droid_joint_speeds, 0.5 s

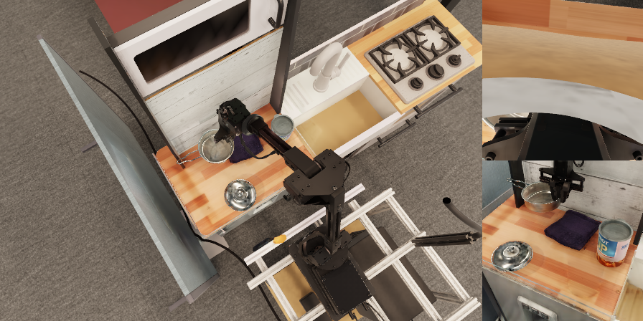R joints 7 24 3 4 61 -4, 367 67 90, 2 8 -100, 17 -98 -8, 7. Camera 81 186 882, 25 -14 -96, -48 -88 0

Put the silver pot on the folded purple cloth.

[-0.30, 0.09, -0.04, -0.01, -0.02, -0.41, 1.00]
